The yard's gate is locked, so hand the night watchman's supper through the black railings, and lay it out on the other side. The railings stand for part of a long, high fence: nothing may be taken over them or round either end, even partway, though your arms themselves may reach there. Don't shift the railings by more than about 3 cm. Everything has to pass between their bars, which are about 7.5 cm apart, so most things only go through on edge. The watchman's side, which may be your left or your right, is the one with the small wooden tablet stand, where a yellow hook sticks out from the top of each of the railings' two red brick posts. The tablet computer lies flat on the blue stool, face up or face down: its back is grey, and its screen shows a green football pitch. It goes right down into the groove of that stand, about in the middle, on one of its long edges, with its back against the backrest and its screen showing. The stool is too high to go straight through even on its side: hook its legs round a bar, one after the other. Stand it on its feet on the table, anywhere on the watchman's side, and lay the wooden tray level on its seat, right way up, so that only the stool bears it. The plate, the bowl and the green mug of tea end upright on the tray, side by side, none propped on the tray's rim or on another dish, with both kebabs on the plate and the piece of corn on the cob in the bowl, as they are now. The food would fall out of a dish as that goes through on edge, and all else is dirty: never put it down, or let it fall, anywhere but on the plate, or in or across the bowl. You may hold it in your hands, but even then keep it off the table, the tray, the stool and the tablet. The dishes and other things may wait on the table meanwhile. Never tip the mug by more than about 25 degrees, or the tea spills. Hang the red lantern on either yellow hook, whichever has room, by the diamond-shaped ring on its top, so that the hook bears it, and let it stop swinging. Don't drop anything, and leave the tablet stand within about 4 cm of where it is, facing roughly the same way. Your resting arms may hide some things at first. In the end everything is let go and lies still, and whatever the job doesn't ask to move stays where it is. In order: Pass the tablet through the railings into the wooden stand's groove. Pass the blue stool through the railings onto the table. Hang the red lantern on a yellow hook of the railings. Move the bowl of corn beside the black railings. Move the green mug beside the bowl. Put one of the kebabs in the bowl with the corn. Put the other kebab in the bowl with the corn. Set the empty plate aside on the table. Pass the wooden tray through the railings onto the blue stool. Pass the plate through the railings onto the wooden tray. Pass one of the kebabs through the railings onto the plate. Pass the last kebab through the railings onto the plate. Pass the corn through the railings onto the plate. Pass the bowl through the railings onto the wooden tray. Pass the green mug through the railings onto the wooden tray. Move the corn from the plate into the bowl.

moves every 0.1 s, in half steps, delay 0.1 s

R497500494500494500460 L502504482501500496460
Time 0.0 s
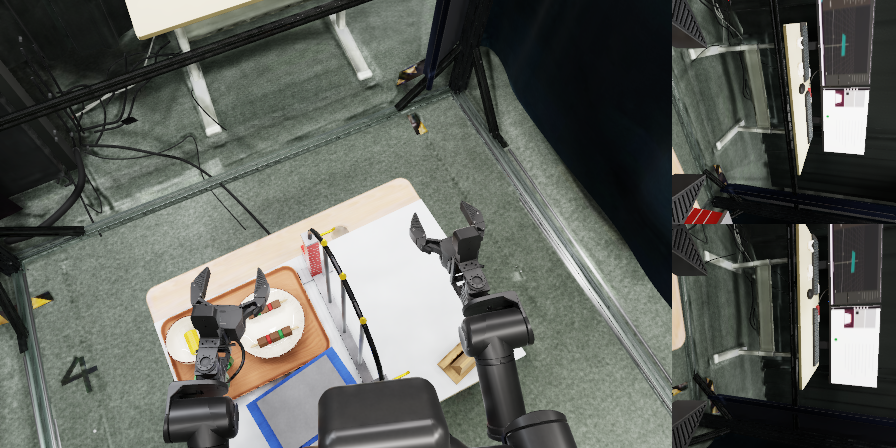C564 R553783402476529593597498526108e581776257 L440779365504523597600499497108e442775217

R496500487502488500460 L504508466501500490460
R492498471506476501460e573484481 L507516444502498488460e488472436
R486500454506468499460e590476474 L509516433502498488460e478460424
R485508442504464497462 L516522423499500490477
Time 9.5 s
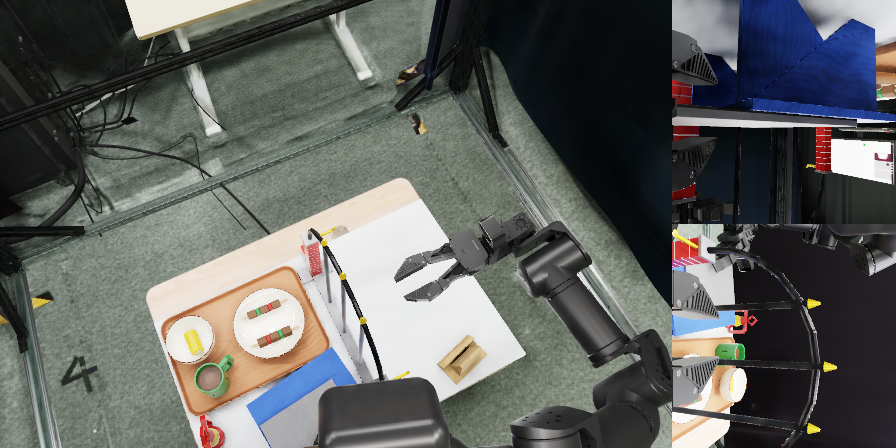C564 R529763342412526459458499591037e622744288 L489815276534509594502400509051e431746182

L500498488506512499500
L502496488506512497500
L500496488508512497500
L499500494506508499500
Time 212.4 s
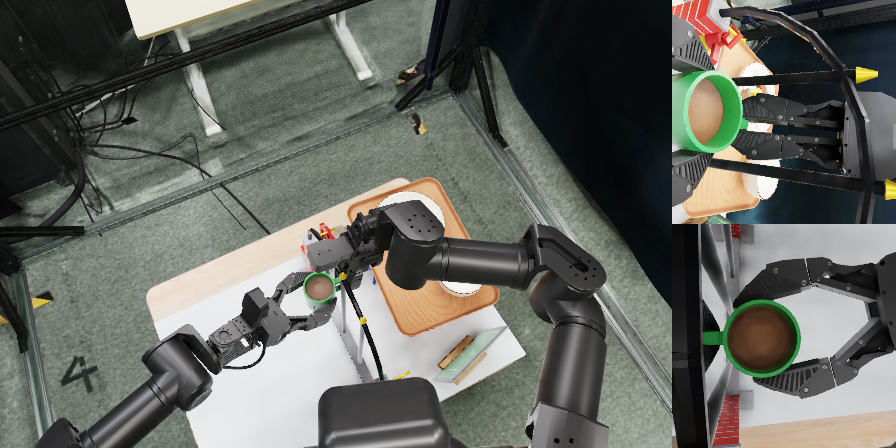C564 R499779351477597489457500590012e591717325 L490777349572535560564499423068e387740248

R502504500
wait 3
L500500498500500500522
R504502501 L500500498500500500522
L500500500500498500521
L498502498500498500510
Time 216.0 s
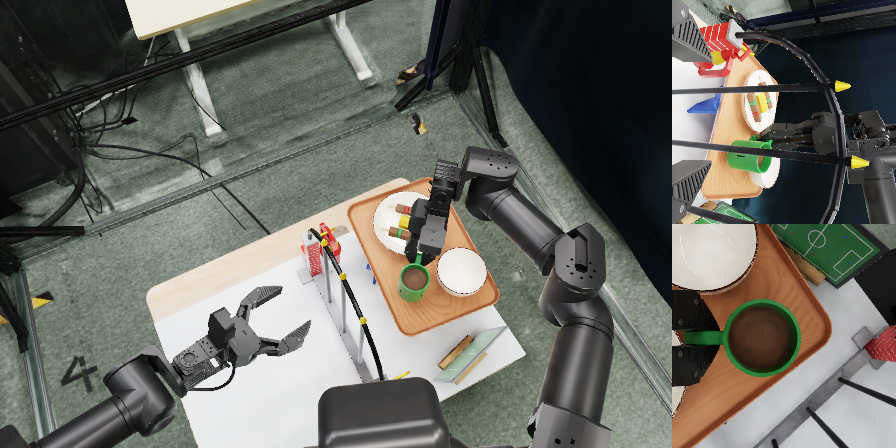C564 R543797369494597475403500524012e594718324 L477770338572534560564499423090e378713243

R499498504 L500504498
R496494503 L498506498
R494496501 L498506498
R494496501 L500504498
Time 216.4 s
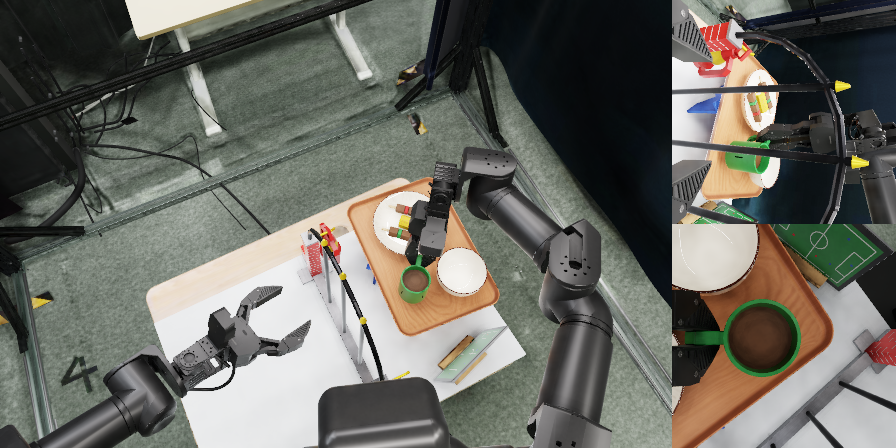C564 R544798369495597475403501523012e593716325 L477770338572534560564499423090e378713243

R494496501 L500504498
R494496501 L498504498
R494496501 L498504498
R496496501 L498504498
L498506498
L498506498
L500504498
L500504498
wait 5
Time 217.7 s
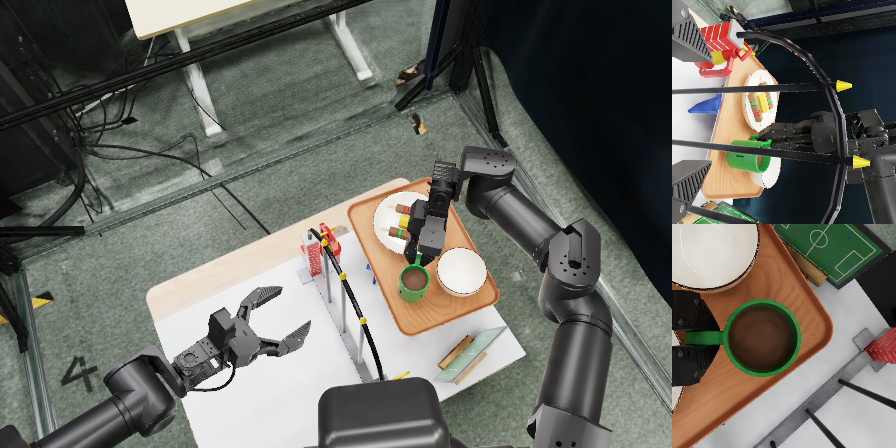C564 R543797370495597475403501523012e592716325 L477771337572535560564499423090e378713243

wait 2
R500508500
R500516500498500502490
R500522498
R501524496
R500524498
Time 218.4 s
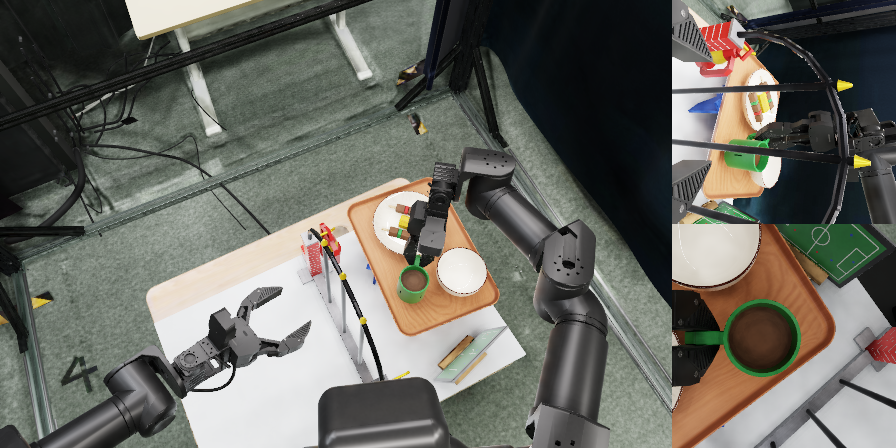C564 R543800370494596474403500522012e590718325 L477771337572535560564499423090e378713243

R500524498496500501490e477504505
R501516496496500501519e481498506
R506506501500500498519
R506502501500500498517
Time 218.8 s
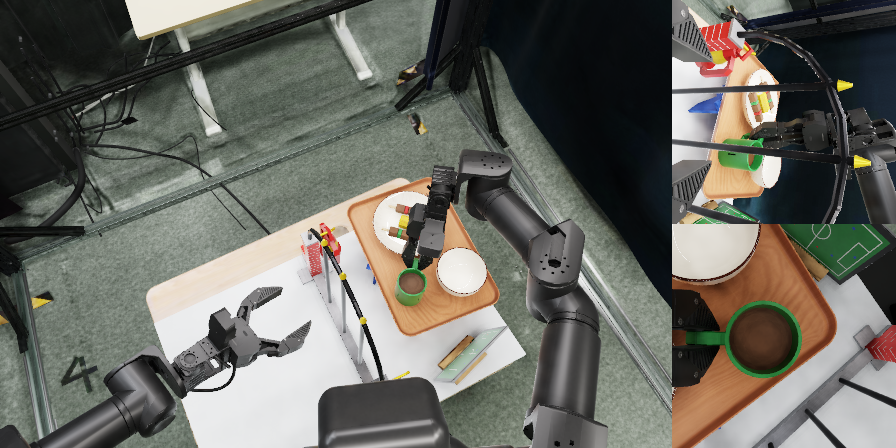C564 R542802370493596473403499522018e587718326 L477771337572535560564499423090e378713243

R506502501500500498507
R507486505
R507468509
R508446519504502501538
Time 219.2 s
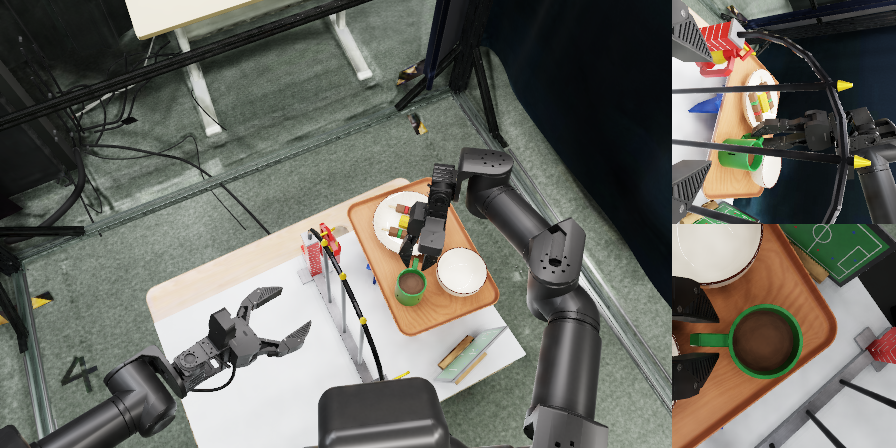C564 R543800370494596473402500522029e588717326 L477771337572535560564499423090e378713243

R509434525508502501538
R507458539522506503530
R504488547534508504512
R506508545538508505500e567470479
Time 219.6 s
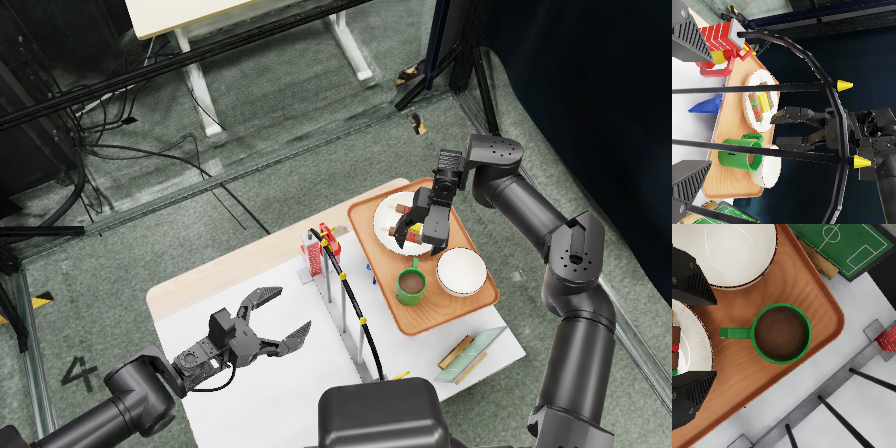C564 R543791377491598484403495524065e593711325 L477771337572535560564499423090e378713243

R502514545538506505500e557480477
R504518543534506498500
R501520540531506496500
R495514538525506493500
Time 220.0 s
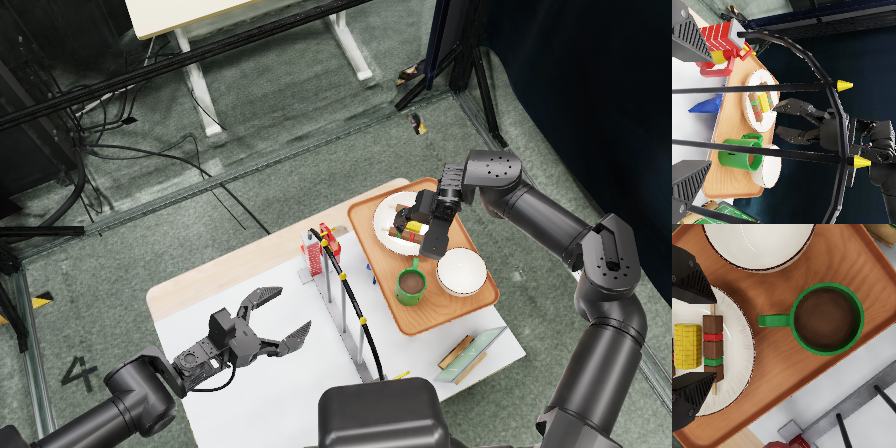C564 R543794387489599511405487527066e603707322 L477771337572535560564499423090e378713243

R496512532517506490500
R496510518509504491500
R494508513504504488500
R500504516504508484500
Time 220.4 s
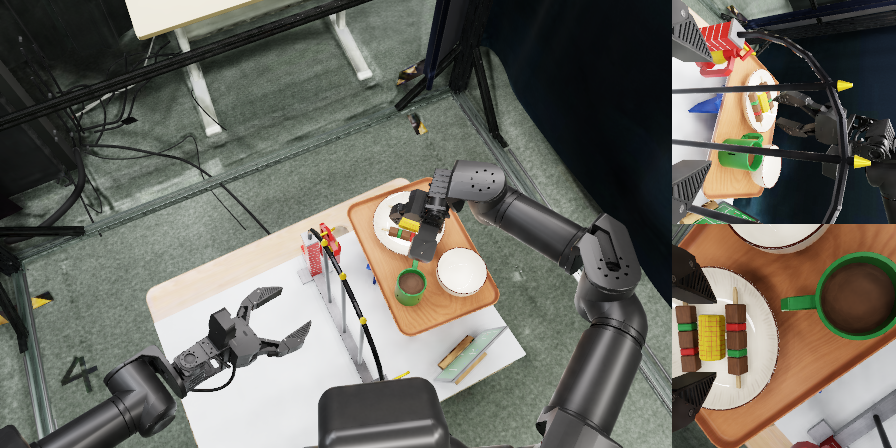C564 R542795393496597522405489529066e603707322 L477771337572535560564499423090e378713243

R498500518504508484500
R499502508501504492500
R501506508501504492500
R509510511501506490500
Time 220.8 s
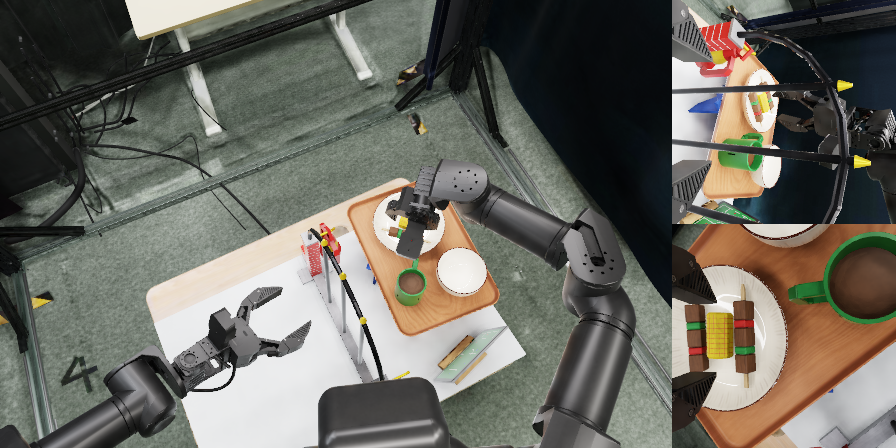C564 R541795396505597524406496533066e598707324 L477771337572535560564499423090e378713243

R501508508501504492500
R505512507
R505516505
R506516501
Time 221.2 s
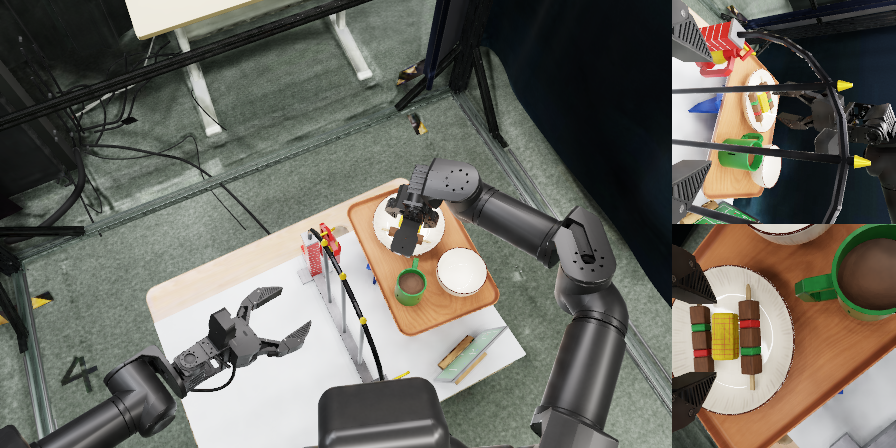C564 R542795398509597524406500535066e596708325 L477771337572535560564499423090e378713243

R502510498
R502506498
R502506498
R502506498
R502506498
R502506498
R502506498
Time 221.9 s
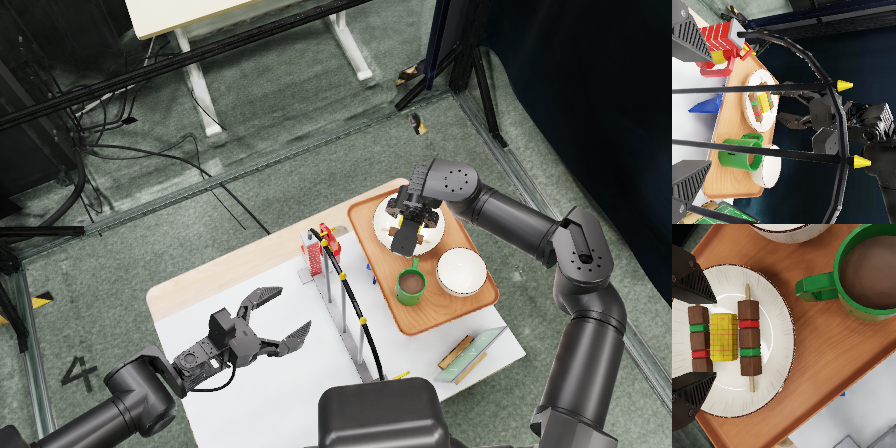C564 R542797398509597524406500535066e595708325 L477771337572535560564499423090e378713243

R502504498
hold
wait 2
R502514502500498498500
R501528506
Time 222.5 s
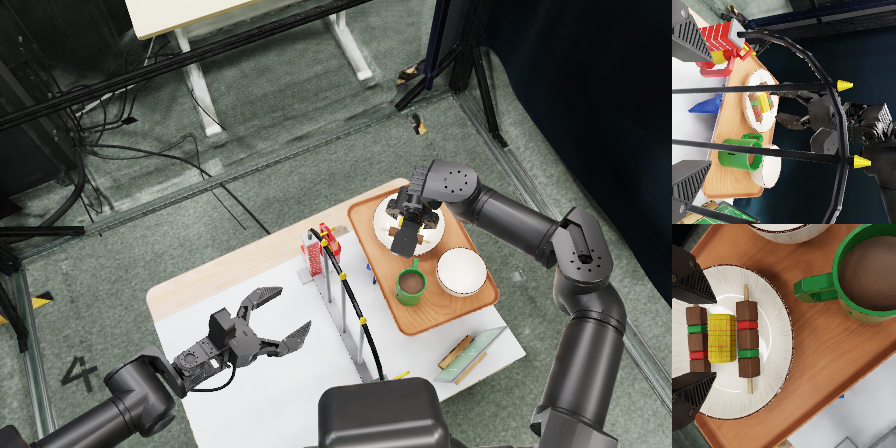C564 R542797398509597524406500535066e595709325 L477771337572535560564499423090e378713243

R501540506500496498500
R503542508
R503532506498496500500
R501524504
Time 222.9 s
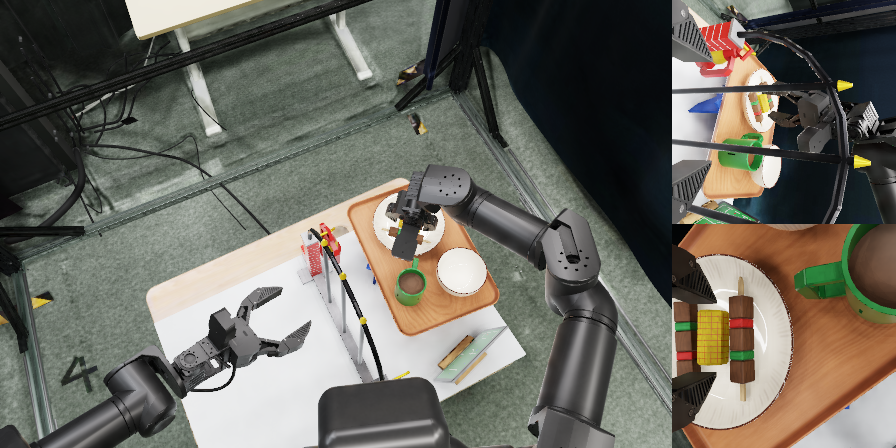C564 R542804399509596525405501533066e592711326 L477771337572535560564499423090e378713243

R501516506
R502516502
R500508502500498500460
R500504500500498500460
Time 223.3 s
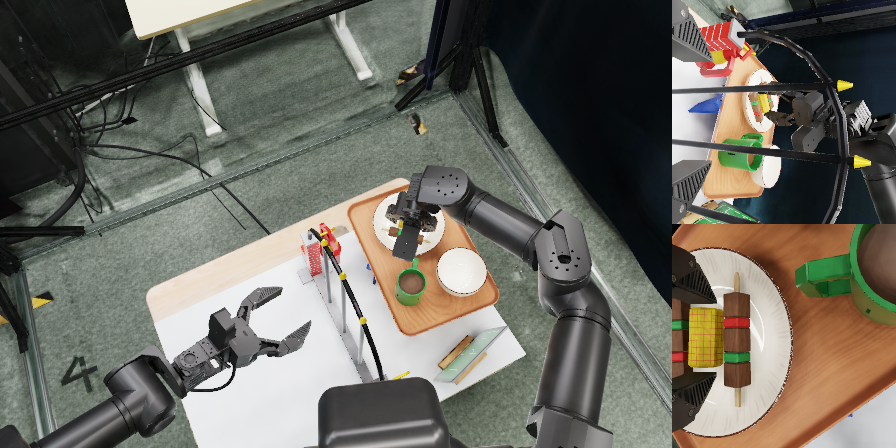C564 R543808400509597524405501532063e590713326 L477771337572535560564499423090e378713243

R500500500500500500460
R500500500500500500460
R500500500500500500460
R500500500500500500460
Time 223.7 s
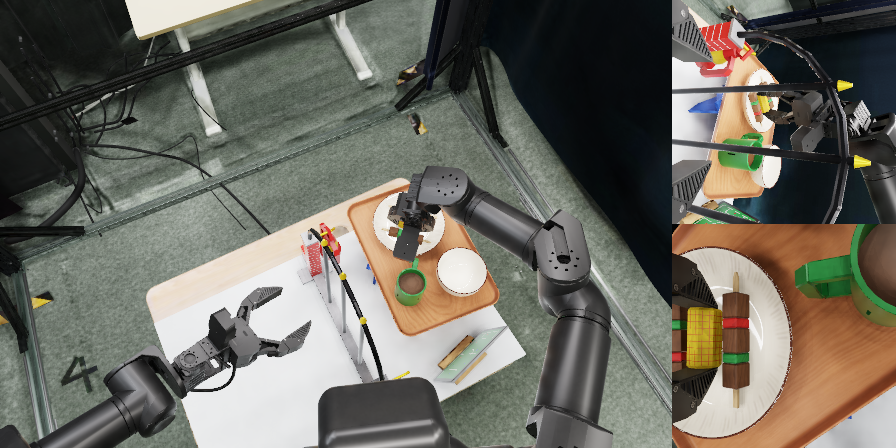C564 R543808400509597524405501531056e590713326 L477771337572535560564499423090e378713243

R500484500
R500466500
R502446500
R504436499
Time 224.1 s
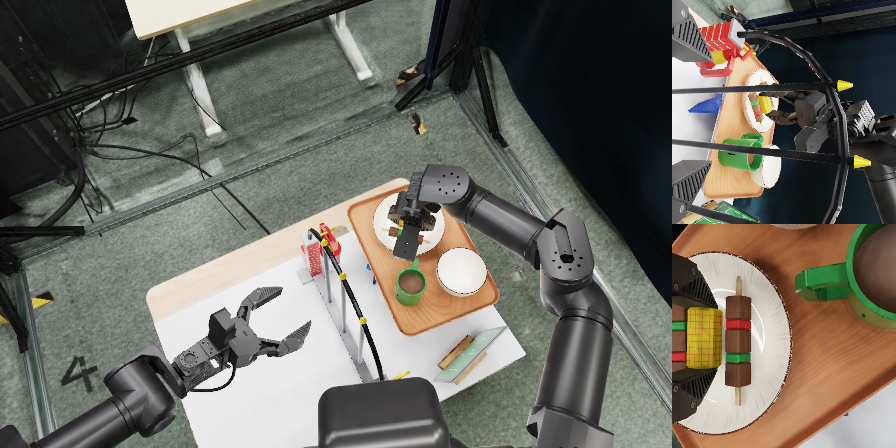C564 R543804400509597524405501531056e592711326 L477771337572535560564499423090e378713243

R516442482504500503490
R529450465506498503490
R538464453
R539468451504500503490
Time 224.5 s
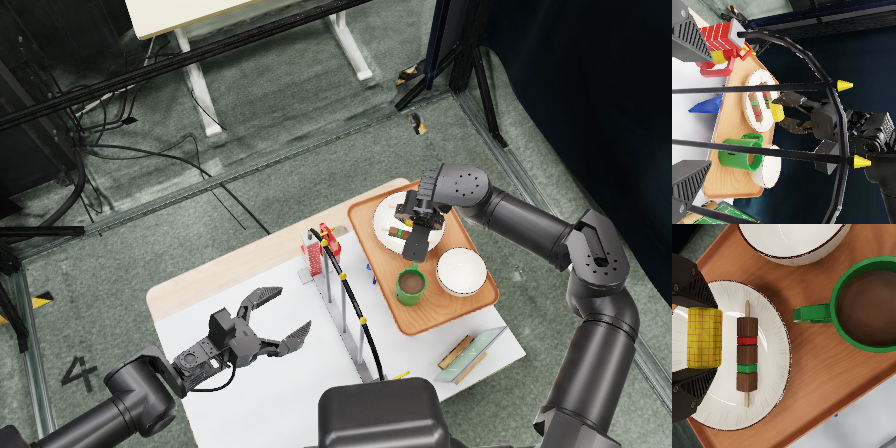C564 R546795394508596526405500530056e602707322 L477771337572535560564499423090e378713243

R541474449e574502455
R543478447504504503490e571506453
R539486447502508502490
R541490447500512500490
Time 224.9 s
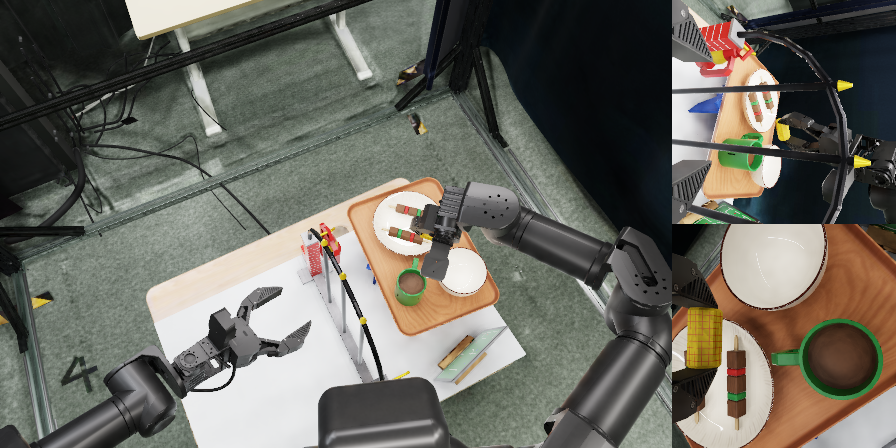C564 R554790384508596528405498531056e615706314 L477771337572535560564499423090e378713243

R538492453500514500490
R538494455500514500490
R536500458498516500490
R533504462498516500490
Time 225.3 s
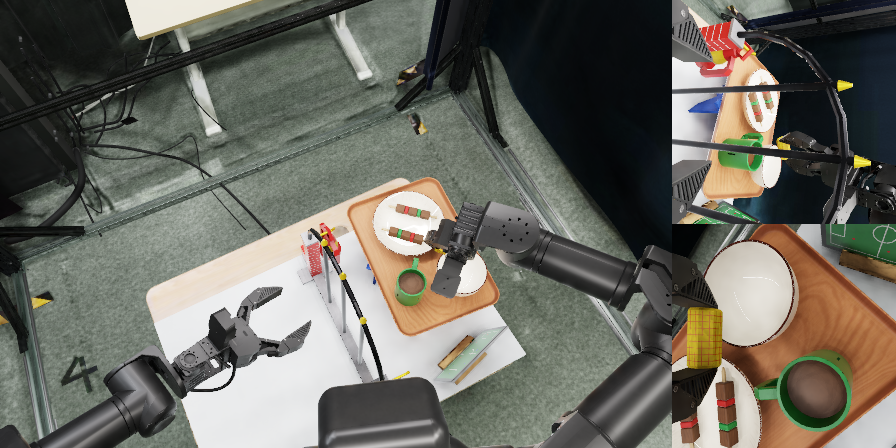C564 R562789374510596526409499540056e624706307 L477771337572535560564499423090e378713243

R527508465498516500490
R524510469496514497490
R517508480498508500490
R512510485498508500490
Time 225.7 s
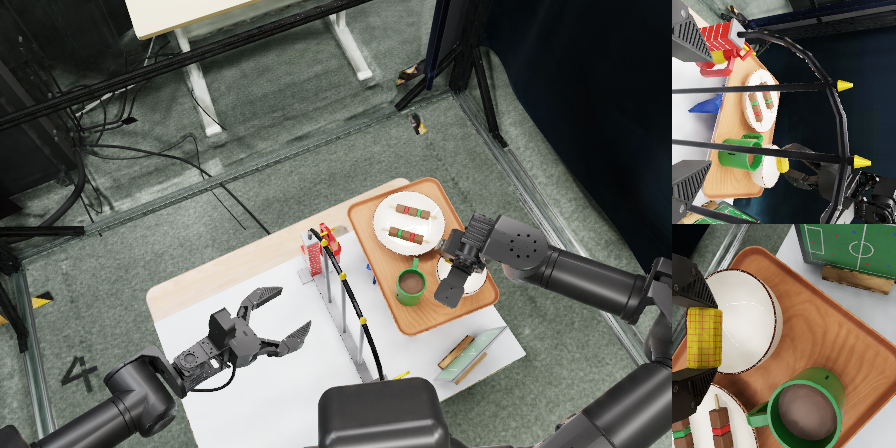C564 R567791368513596524413500549056e628707302 L477771337572535560564499423090e378713243

R514512488498508500490
R512512487498506500490
R509510491
R507512493500504500490
